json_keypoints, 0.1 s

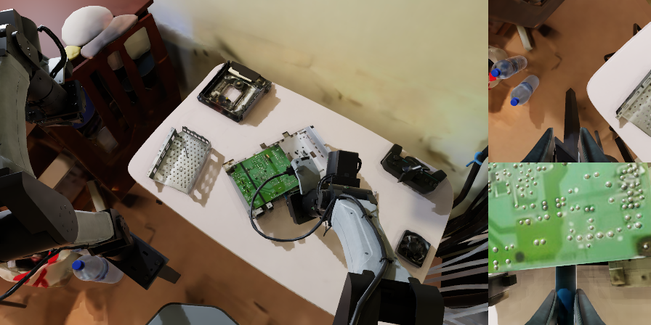R 303 -33 46, 6 49 -87, 81 -53 -24, 13. L 155 431 211, 13 14 -98, 74 -68 0, 18. Camera 34 -71 789, 36 23 -90, 54 -84 0
{"right": {"points": [295.3, -92.5, 150.6, 289.7, -24.9, 50.3, 316.2, -42.1, 42.5]}, "left": {"points": [139.2, 414.7, 328.5, 168.7, 418.2, 210.7, 140.5, 444.1, 210.6]}}

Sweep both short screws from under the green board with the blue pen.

{"right": {"points": [296.0, -90.8, 150.6, 298.2, -27.4, 48.3, 313.3, -39.5, 43.1]}, "left": {"points": [139.1, 414.4, 328.4, 168.7, 417.9, 210.6, 140.4, 444.0, 210.5]}}
